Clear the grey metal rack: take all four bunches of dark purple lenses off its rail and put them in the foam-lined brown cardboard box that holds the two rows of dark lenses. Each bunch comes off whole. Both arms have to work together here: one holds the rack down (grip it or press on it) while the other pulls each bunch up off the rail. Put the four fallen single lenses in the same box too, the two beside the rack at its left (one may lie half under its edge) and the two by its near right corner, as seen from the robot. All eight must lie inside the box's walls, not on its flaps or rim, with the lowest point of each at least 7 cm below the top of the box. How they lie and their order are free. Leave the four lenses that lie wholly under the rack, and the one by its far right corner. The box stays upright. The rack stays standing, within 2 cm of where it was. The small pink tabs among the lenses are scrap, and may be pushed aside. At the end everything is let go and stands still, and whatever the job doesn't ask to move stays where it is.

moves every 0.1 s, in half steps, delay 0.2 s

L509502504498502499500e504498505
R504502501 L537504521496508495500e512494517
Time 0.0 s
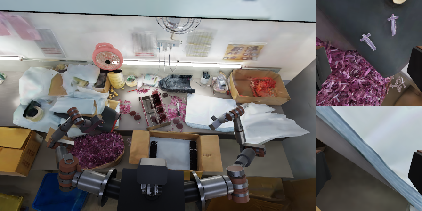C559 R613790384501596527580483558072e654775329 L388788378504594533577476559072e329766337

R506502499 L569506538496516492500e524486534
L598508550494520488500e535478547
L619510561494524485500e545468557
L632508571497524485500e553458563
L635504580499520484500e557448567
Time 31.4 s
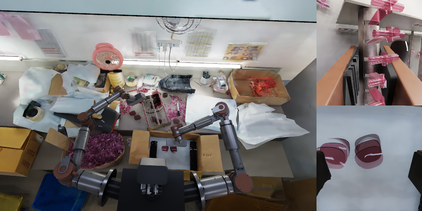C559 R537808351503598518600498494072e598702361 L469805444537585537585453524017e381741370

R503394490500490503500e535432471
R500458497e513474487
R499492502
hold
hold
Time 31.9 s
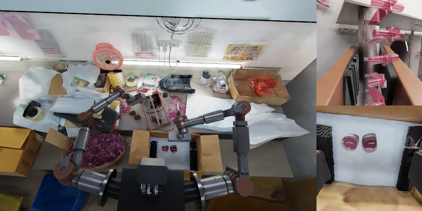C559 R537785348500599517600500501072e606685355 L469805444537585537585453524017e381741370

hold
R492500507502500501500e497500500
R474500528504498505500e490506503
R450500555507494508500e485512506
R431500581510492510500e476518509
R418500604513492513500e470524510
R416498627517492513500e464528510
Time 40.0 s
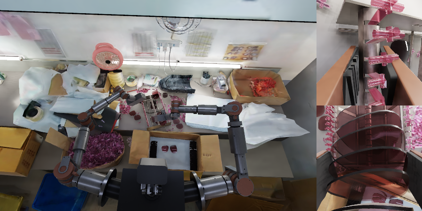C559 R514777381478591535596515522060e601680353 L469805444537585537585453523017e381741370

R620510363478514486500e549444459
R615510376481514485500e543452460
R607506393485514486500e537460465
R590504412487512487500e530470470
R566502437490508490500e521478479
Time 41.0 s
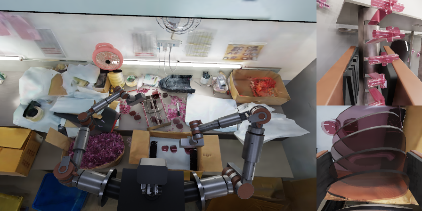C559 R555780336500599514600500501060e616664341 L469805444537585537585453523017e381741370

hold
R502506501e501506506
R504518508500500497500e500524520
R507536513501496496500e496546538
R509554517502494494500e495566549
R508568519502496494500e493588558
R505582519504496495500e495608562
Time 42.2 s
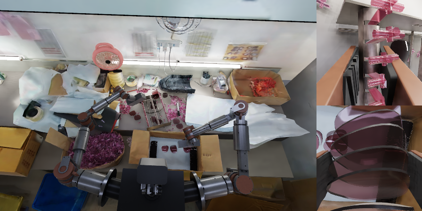C559 R557810347504597524600495504060e615703359 L469805444537585537585453523017e381741370

R496580499509510504500e505628504
R496572492506512505500e506616495
R497560490505510504500e506596489
R500542493505508504500e506568489
R500524493503506502500e503538492
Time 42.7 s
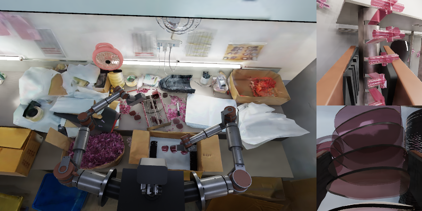C559 R556829348502595533600499495060e617732362 L469805444537585537585453523017e381741370

R500510493e500516497
hold
hold
hold
hold
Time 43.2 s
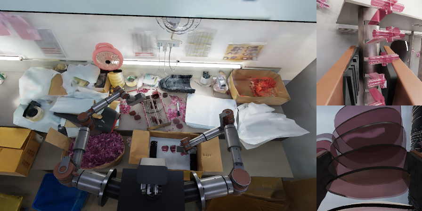C559 R556832348503594534600500492060e618741360 L469805444537585537585453523017e381741370

R500512500
R500522500
R500516500
R500516500
R500518500
R501514498e493496502
R501512498e492492504
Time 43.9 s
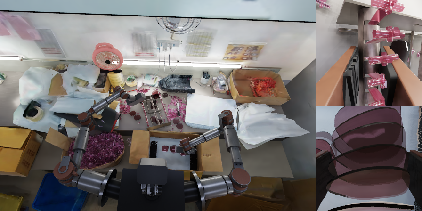C559 R556837348503594534600500492060e617743360 L469805444537585537585453523017e381741370

R502512501
R500508500498500499514
R500502500498500499512
hold
hold
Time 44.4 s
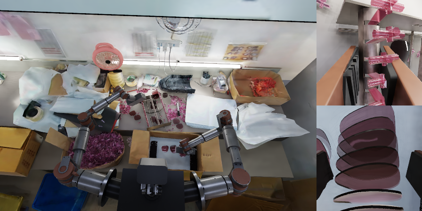C559 R556839348503594534600500491072e616743360 L469805444537585537585453523017e381741370

hold
hold
R501488498
R500476500
R499472502
R499472502
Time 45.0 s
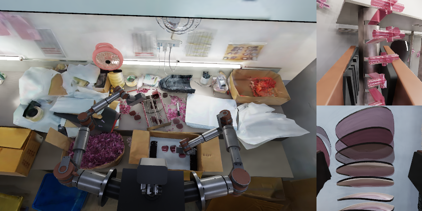C559 R556837347503594533600500492072e616742360 L469805444537585537585453523017e381741370

R499476502
R499488502
Re495488504
Re495490504
hold
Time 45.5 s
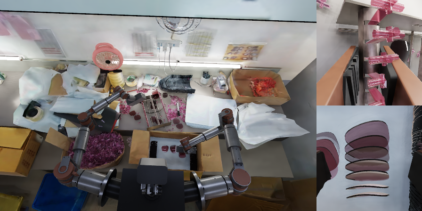C559 R556833347503594533600500492072e616738361 L469805444537585537585453524017e381741370

hold
hold
R502494501e502494501
R502478504498498499500e502474504
R503458510497498498500e504448505
R502438514497496498500e505424506
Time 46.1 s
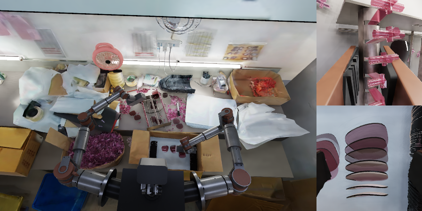C559 R556831348503594533600499492072e616733362 L469805444537585537585453524017e381741370

R501420511494496498500e509406502
R502406507494496498500e511392496
R500396503493496500500e510382487
R498390493493496500500e513378477
R497388485494496501500e511380469
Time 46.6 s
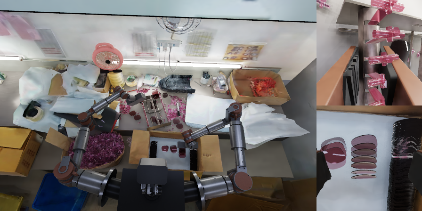C559 R557809348505597525600496496072e618710360 L469805444537585537585453524017e381741370

R495392476493496502500e515386461
R496400472495498504500e517398455
R496412469496498505500e515410454
R493428472498496503500e512428459
R495448476498498503500e509450469
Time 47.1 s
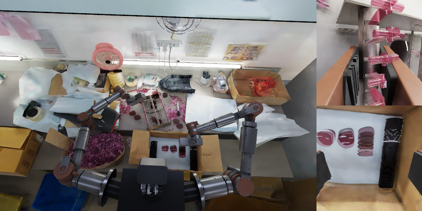C559 R556783340502598518600498499072e621683352 L469805444537585537585453524017e381741370

R498470486e507470480
R500488497e502488491
hold
hold
hold
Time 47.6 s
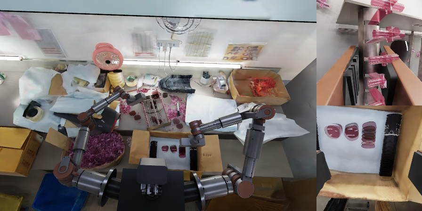C559 R555775337500599517600500500072e623674347 L469805444537585537585453524017e381741370

hold
R495500506e496502502
R479504524502500504500e490504507
R456510547505502506500e479508511
R439514569508502509500e467514517
R424518593511502511500e461520521
R419524612514502511500e452524524
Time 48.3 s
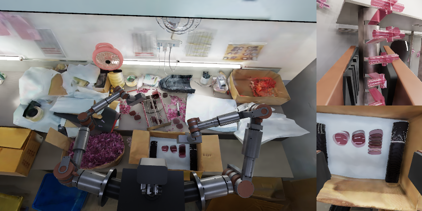C559 R546776347495598521600505500072e618676349 L469805444537585537585453524017e381741370

R415526631519502512500e446528524
R415528647524502511500e441534525
R420528658527500511500e436538524
R426526665530498507500e434540520
R434522666533496503500e428544518
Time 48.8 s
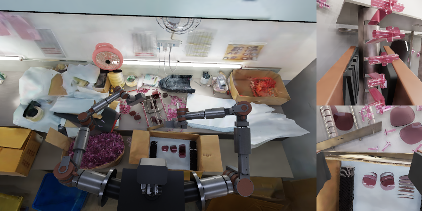C559 R523783384484590541599517501072e604684354 L469805444537585537585453524017e381741370

R443518660536494500500e431548515
R451512654535494497500e433548512
R455504642534492496500e434548507
R458496627535490494500e442546503
R466490610533490493500e446542502
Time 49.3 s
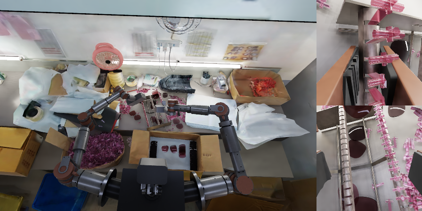C559 R508785428480572567598515513072e587695358 L469805444537585537585453524017e381741370

R470486593529490492500e451538498
R474484573524492491500e458534496
R479486554520494493500e465528496
R485490536514494495500e477520497
R491494521508496496500e487512497
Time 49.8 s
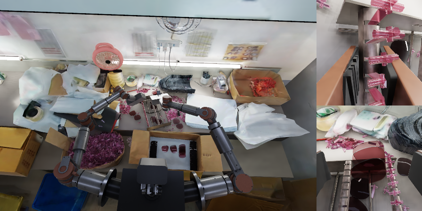C559 R500781452478553582597503524072e575704358 L469805444537585537585453524017e381741370

R497498508e494506498
hold
hold
hold
hold
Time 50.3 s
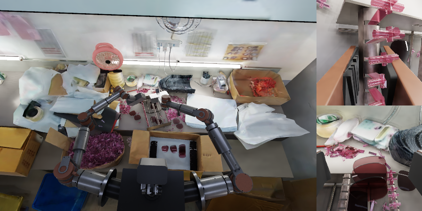C559 R499781455478550583597500526072e572707358 L469805444537585537585453524017e381741370

R500510503
R498522506
R498526506
R498526506
R498524506
R498524506e504536505
R498526506e505538504
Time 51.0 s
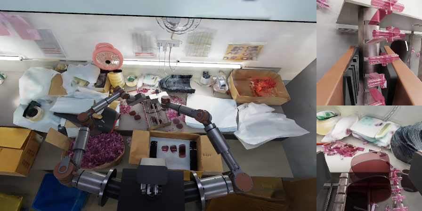C559 R498786456477550583597500526072e571712358 L469805444537585537585453524017e381741370

R496528505
R498526506
R500524507
R498524506
R496524505
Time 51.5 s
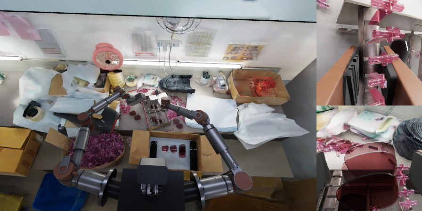C559 R498793459478550584597500526072e570720358 L469805444537585537585453524017e381741370

R498520503e500532500
R499516502e504528501
R502512501499502502495
R500504500499502502495
R500500500500500500493
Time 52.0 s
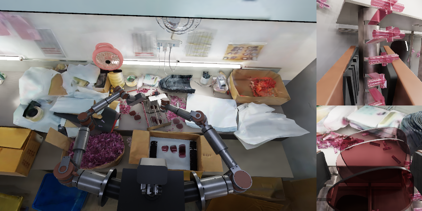C559 R497797460478550584597500526069e570725358 L469805444537585537585453524017e381741370

R500500500500500500493
R500500500500500500493
R500500500500500500493
R500500500500500500493
R500500500500500500493
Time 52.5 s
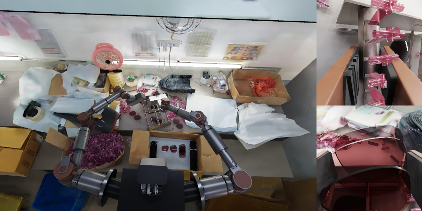C559 R497797460478550584597500525058e570726358 L469805444537585537585453524017e381741370

R500500500500500500495
R500500500500500500495
R500496500500500500507
R500490500
R500482500
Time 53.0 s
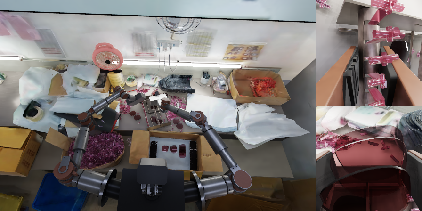C559 R497797460478550584597500525057e570725358 L469805444537585537585453524017e381741370

R500478500
R499474502
R497472500
R502470501e518492506
R502470501e518494506
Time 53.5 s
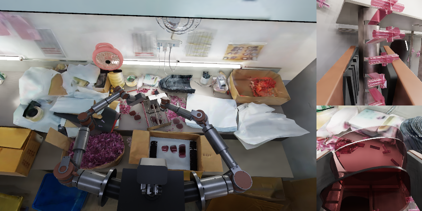C559 R496791459477550583597500526057e571722358 L469805444537585537585453524017e381741370

R499472502
R502472501
R500472500
R500472500
R500484500
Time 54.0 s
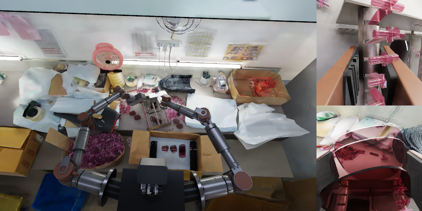C559 R496784459477550583597500526057e573719359 L469805444537585537585453524017e381741370

R500496503
hold
hold
hold
hold
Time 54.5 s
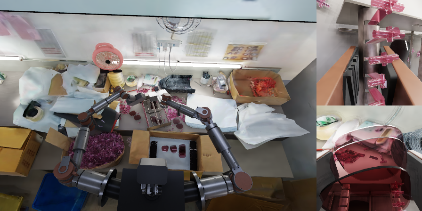C559 R496782460478550584597500526057e575717359 L469805444537585537585453524017e381741370

R501500496e504496501
R503500487495502504500e512490504
R506498472488502506500e522482504
R512498459484504508500e532472507
R515496444480506510500e540464508
R520494427476506509500e548458506
R525494411471506508500e555452504
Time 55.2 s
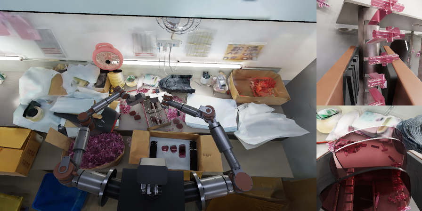C559 R499783448477561576597510521057e583710360 L469805444537585537585453524017e381741370

R533494394468506509500e562448502
R544492377468506506500e568446497
R553490364466504502500e570444493
R563488355466504499500e573444487
R573486345465506496500e572446482
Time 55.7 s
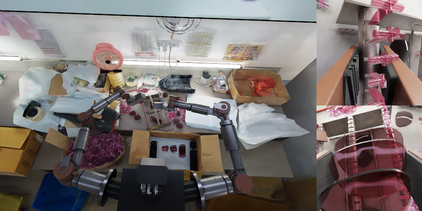C559 R511782414478581554598519511057e599697359 L469805444537585537585453524017e381741370

R582484344465504493500e571450479
R590484342469502489500e569454475
R595484349473502487500e565460474
R595484359475502486500e561464473
R590484372480500487500e553470473
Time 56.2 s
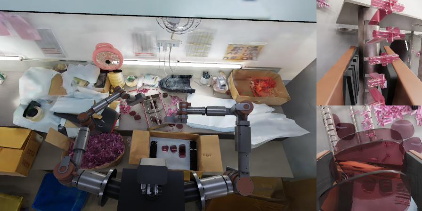C559 R533779375488595529599512503057e615686355 L469805444537585537585453524017e381741370

R584486390483500487500e547476475
R569488417487500487500e536482480
R550492438490500493500e527488485
R530496465495500496500e517492491
R510498490e505496496
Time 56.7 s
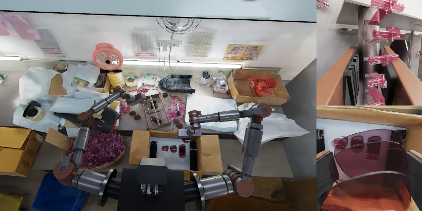C559 R554775348499599514600501501057e626680349 L469805444537585537585453524017e381741370

hold
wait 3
R500514500500502497500e492508507
R501558498498506496500e476530525
R500608490498510496500e458560541
R502648474498510493500e442590553
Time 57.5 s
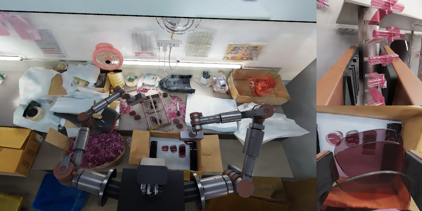C559 R555780347501599514600499499057e624684351 L469805444537585537585453524017e381741370

R500670450494506495500e430614555
R497672425491504498500e428626545
R496662404489502501500e429632534
R493636394486498505500e438622518
R494600402488498506500e451598508
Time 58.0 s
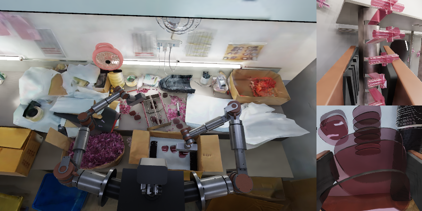C559 R554822333503600509600498490057e610708362 L469805444537585537585453524017e381741370

R496556436493498502500e470560503
R501520473e490526500
R499504494
hold
hold
